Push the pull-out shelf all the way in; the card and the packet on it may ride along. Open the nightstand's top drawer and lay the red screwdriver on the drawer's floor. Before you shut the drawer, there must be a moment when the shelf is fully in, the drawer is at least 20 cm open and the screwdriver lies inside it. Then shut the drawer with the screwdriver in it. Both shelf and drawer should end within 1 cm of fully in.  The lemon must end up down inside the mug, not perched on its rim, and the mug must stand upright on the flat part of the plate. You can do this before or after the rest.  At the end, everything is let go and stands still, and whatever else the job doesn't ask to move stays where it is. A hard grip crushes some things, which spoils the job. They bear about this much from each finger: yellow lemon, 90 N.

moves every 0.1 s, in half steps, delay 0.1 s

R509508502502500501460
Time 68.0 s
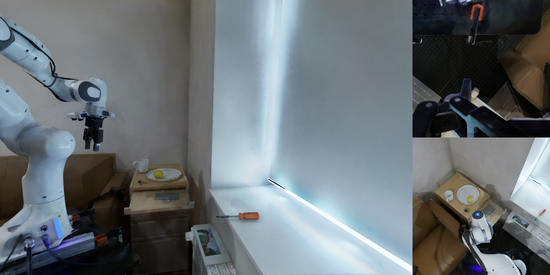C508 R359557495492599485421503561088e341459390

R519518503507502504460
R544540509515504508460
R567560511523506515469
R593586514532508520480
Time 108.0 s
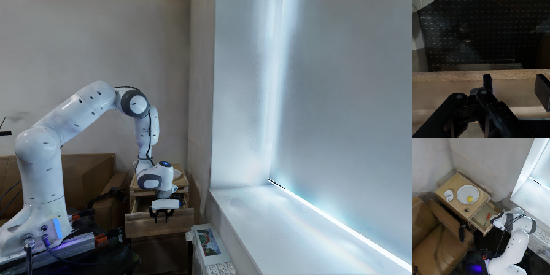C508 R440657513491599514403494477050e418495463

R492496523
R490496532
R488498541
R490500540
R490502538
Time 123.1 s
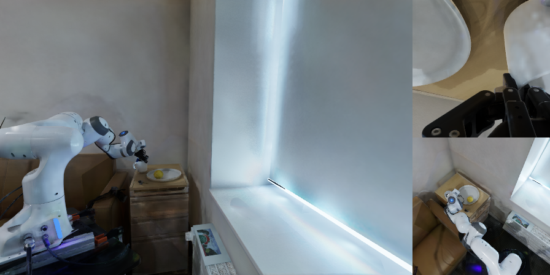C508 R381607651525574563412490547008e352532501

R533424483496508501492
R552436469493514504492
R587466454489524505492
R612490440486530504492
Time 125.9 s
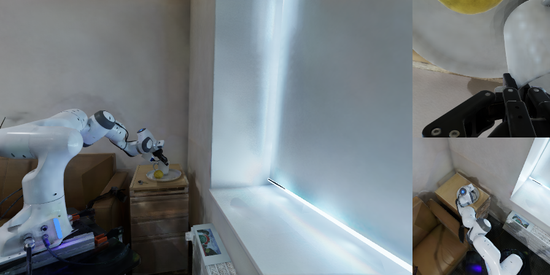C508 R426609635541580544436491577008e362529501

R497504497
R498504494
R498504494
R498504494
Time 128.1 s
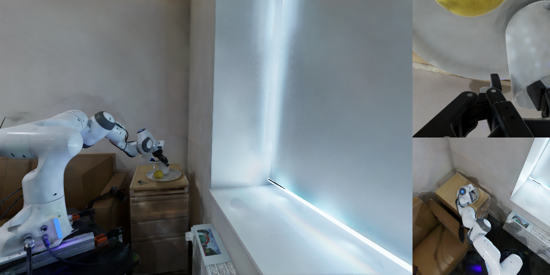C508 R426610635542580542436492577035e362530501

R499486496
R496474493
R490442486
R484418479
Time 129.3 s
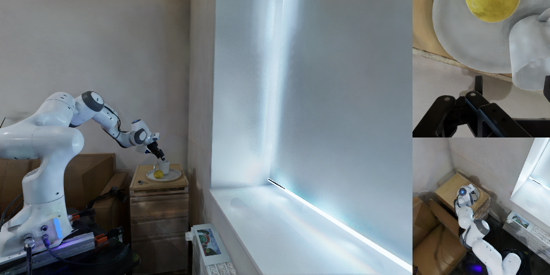C508 R418598619535586538428499569076e353503495

R481508451455436527511
R483502459457438526500
R484500473465448522500
R486502487472456518500
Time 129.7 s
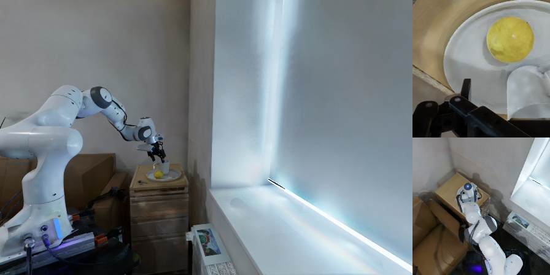C508 R415600611515596524411503546088e363497493

R491504496479466514500
R494506500485472512500
R499506504488478509500
R504508507491482506500
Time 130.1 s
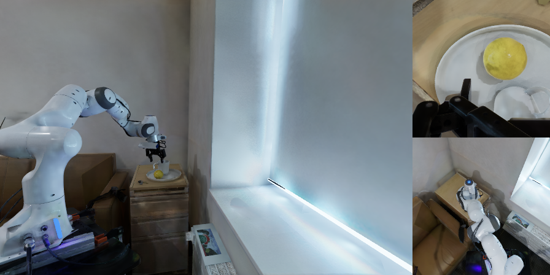C508 R413600608507598516406501533088e367497492

R507508511493486506500
R508508512495488505500
R508508514497490505500
R510506514497492505500
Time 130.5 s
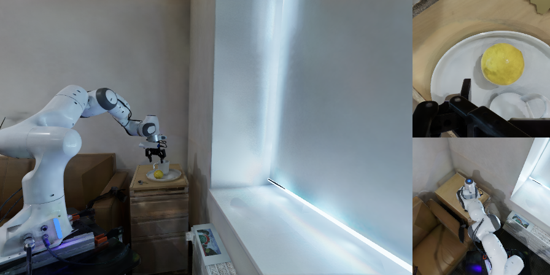C508 R412601607506599514405501530088e368498493

R510504514499494504500
R510504514499494504500
R511500516
R507496517
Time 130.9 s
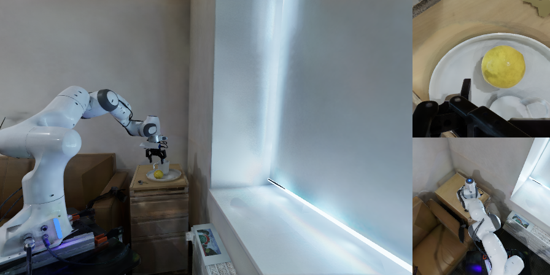C508 R413602607504599512404500528088e369499493

R500492515
R494492510
R493494506
R496498501
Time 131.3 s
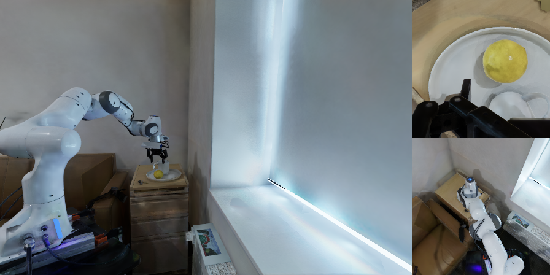C508 R414601609503599513404500526088e371501494

hold
R499502496
R499502496
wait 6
R502514499
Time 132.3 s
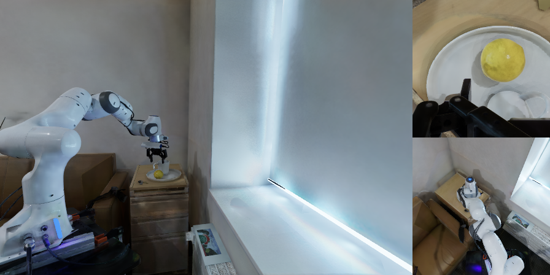C508 R413601609503599513404499527088e371501494

R501526502
R503554510
R504576515
R507584525
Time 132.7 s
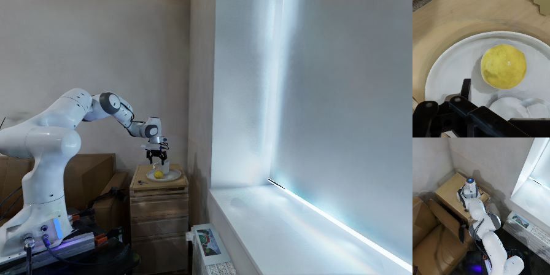C508 R413607608502599511404499527088e371504495

R509584533
R509570535505500496500
R509556535506500498500
R509540535508500500500
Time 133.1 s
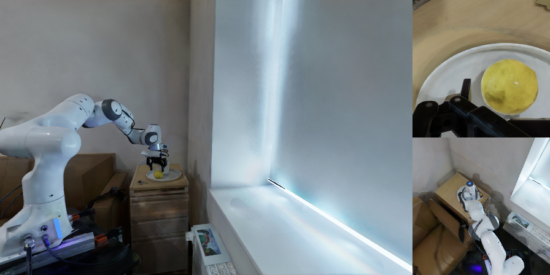C508 R413619608503599510404501526088e371511497

R509528533508502500500
R508520531508502500500
R505516528506502500500
R503510526506502500500
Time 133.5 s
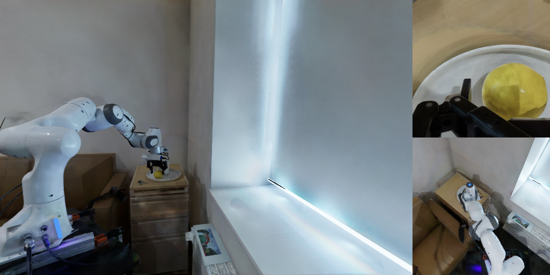C508 R414623610504599510403501526088e372515498

R502506524506502500500
R504502522506502500500
R504500522506502500500
R504500522506502500500
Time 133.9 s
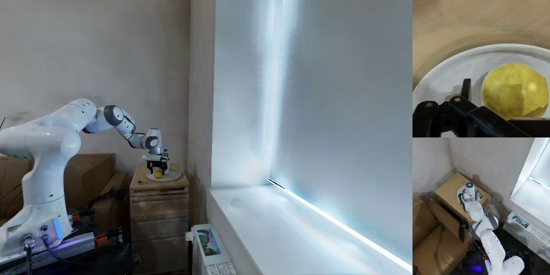C508 R414624610504599510403501526088e372517499

R503500520506502500500
R504502515
R505502511
R504502505
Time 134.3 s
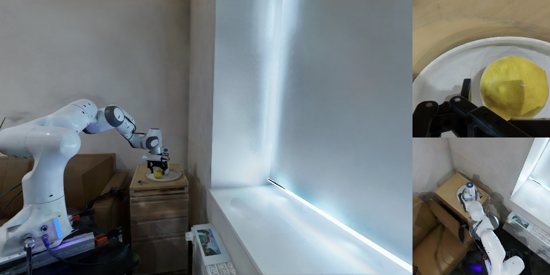C508 R414624612503599513403500526088e373518499

hold
hold
hold
hold
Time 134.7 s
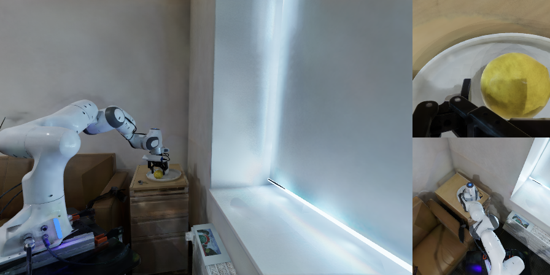C508 R414624613503599514404499527088e373519499

hold
hold
R499498498498500501460
R499498498498500501460
R499498498498500501460
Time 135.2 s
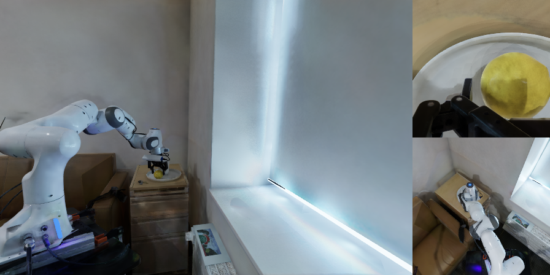C508 R414624613504599514404500527075e373519499

R499500498498500501460
R499500496498500501460
R499502496498500501460
R499502496498500501460
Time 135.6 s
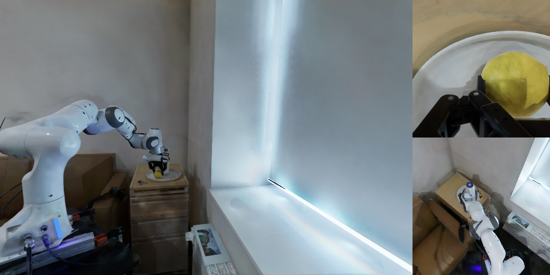C508 R415623613504599514404500527062e373519499

R499502496498500501460
R499502496
R499502496
R499502496
R499502496
R499502496
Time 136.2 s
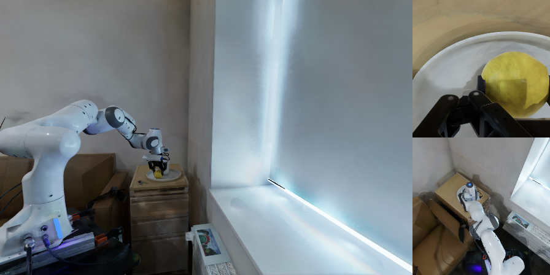C508 R414623613504599513404500527062e373518499

hold
R499490496
R499476496
R500442494
R500410494
R500372494
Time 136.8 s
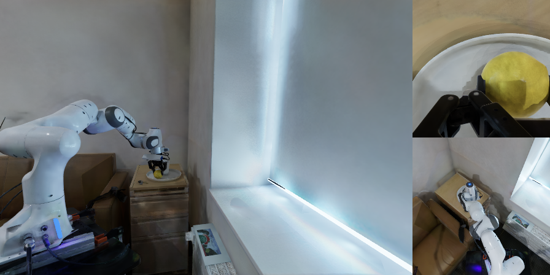C508 R414621613503599512404500526062e373516498

R501346489
R500338485
R497342482502502499490
R498372499512500497490
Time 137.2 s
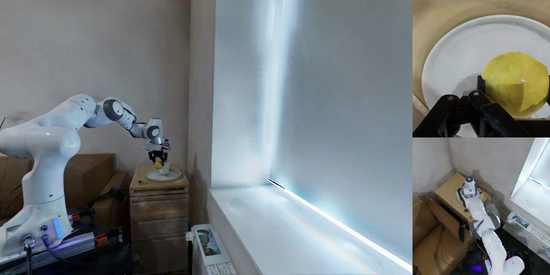C508 R415603614503599513404499526062e373509496

R498400517521500494490
R501442549536500488490
R505472578550498484490
R504492592555496483490
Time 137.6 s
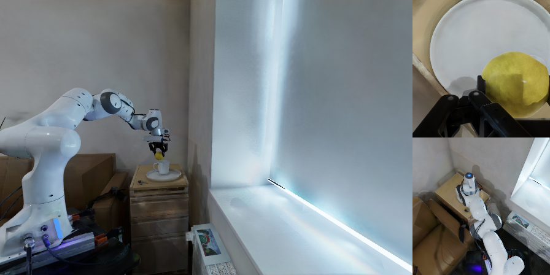C508 R416589621507596526404500527062e372502494

R503500596556496485490
R507502585548496487490
R510504574539496490490
R510502559529496492490
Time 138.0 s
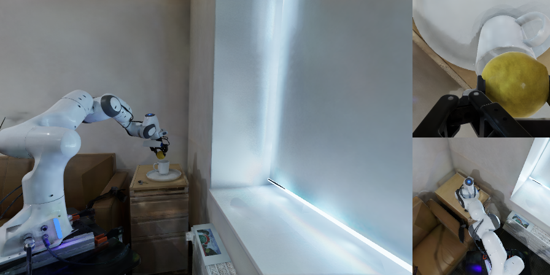C508 R416592633513588546404500527062e371506496

R513498555523496494490
R513494548517496495490
R512494542516496498490
R510492537514496498490
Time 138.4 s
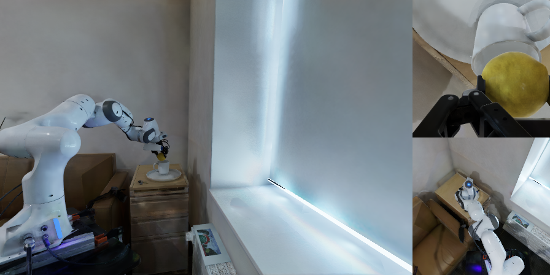C508 R416595637514585550404501526062e371512497

R507490533514496498490
R506486529512496497490
R505482526512496497490
R504478522512496497490
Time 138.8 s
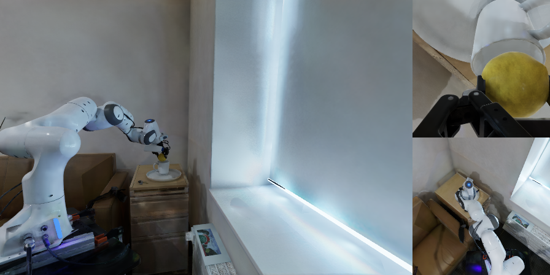C508 R417597639514585551403500526062e372515498

R505478519510496499490
R507478517510498499490
R507478517510498499490
R504482515510498497490
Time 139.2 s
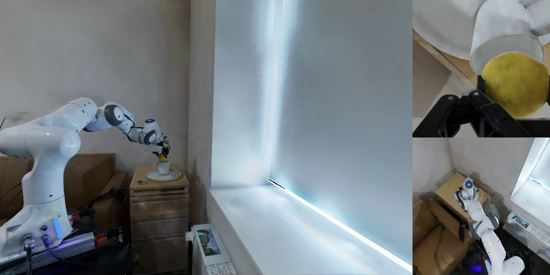C508 R417595640514584553403500526062e372516498

R503490510506498498490
R499496504
hold
hold
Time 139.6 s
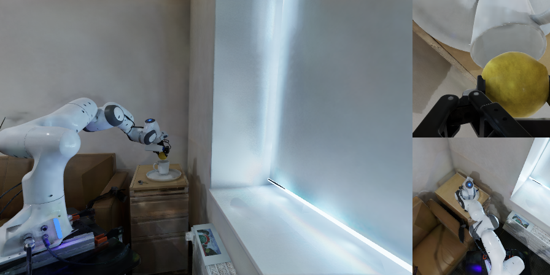C508 R417594641514582555403500525062e372516498

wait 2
R502510499
R502522499
R504536501
R504544501
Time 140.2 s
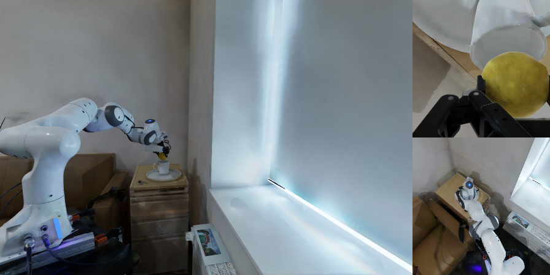C508 R417596641514582555403500525062e373517499

R505544503
R503538503
R501530504
R499522504
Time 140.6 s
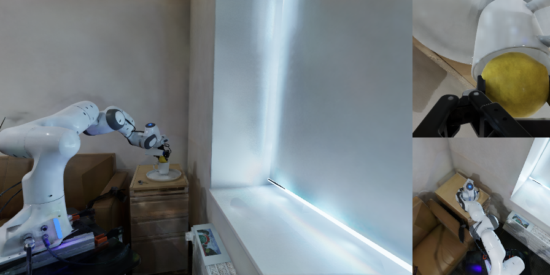C508 R418603640514583555403500525062e373521499

R499514504
R499510504
R499506504
R499502504
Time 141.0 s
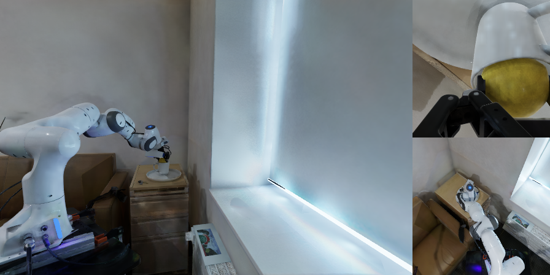C508 R418605641514582555403500525062e374523499

hold
hold
hold
hold
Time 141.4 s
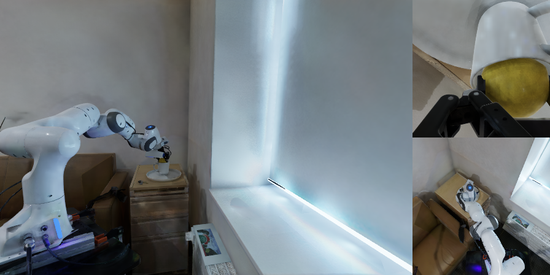C508 R418605641514582555403500525062e374524499

R500500500500500500514
R500500500500500500510
R500500500500500500510
R499502498500500500505
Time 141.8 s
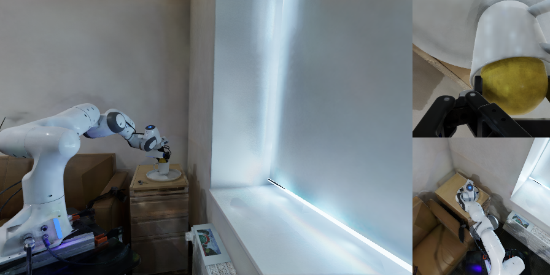C508 R418604642514582556403500525072e374524499

R499506496
R499508496
R499506496
R499504496
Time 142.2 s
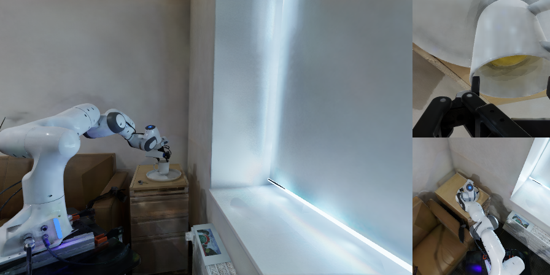C508 R418605642514582556403500525072e374524499

R499504496
R499504496
R499504496
R499504496
R499504496
R499504496
R499504496
R499504496
R499504496
R499492496
R499480496
R496456485498500501516
R493432475498500501516
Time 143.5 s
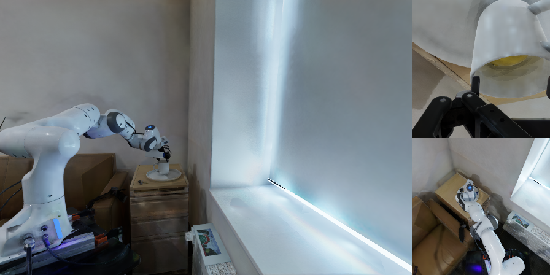C508 R418605641514582556403500525074e374522499

R488410456498500501514
R481396439
R477404432
R476416428
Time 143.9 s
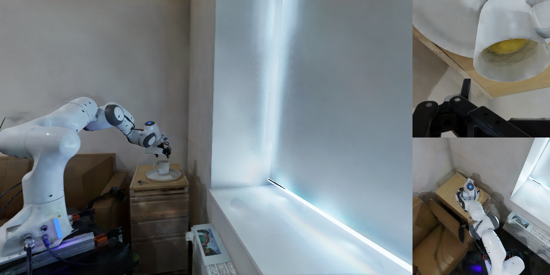C508 R417594637514581556403500525088e372511497

R480434433
R484448442
R489458453
R494462462
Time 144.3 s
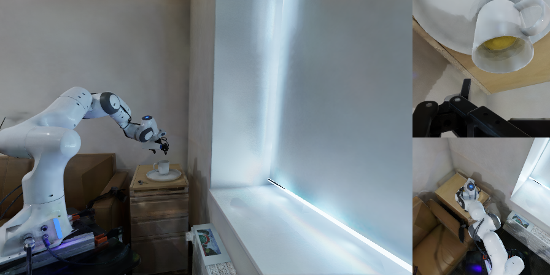C508 R415588631514582555403500524088e370499493

R497464472
R500466477
R502468485
R501472489
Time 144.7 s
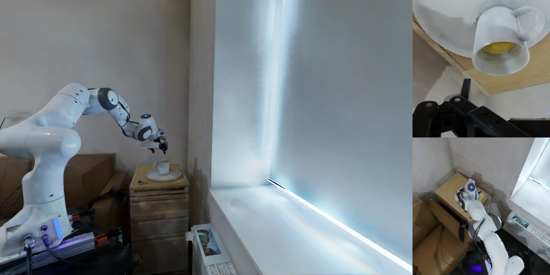C508 R414587627513583554403500524088e369495491

R502474493
R503474495
R503474497
R504474499
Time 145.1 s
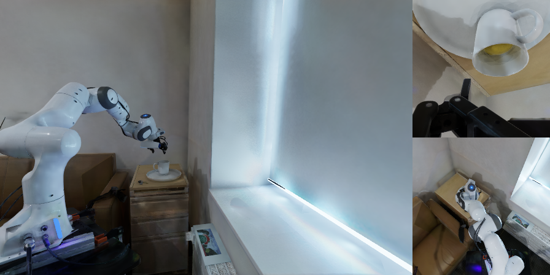C508 R414586627513583554403500524088e369494491

R504476499
R503484497
R503494497
R503500497
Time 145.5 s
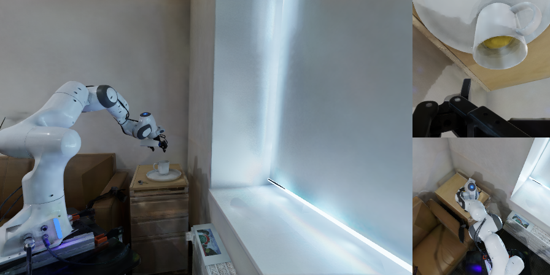C508 R414583627513582555403499525088e368493490

R504504499
R502504501
hold
hold
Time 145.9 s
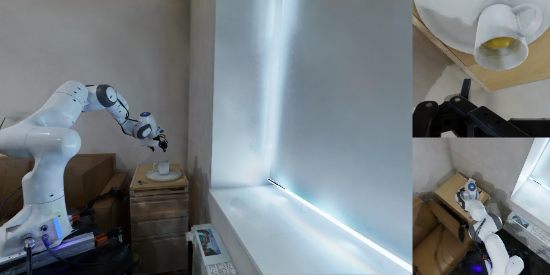C508 R414583626514582555403500525088e368492490

hold
hold
hold
hold
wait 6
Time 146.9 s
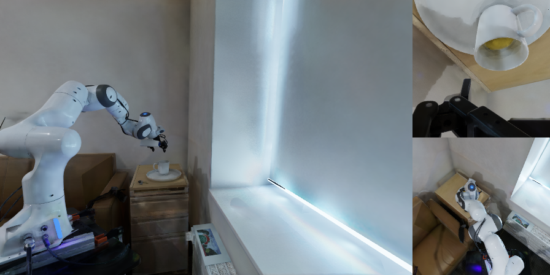C508 R414583626514582555403500525088e368492490

R501498504
R501498504
hold
hold
hold
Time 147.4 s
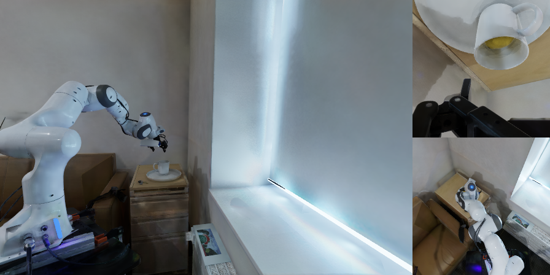C508 R414583627514582555403500525088e368493490

done
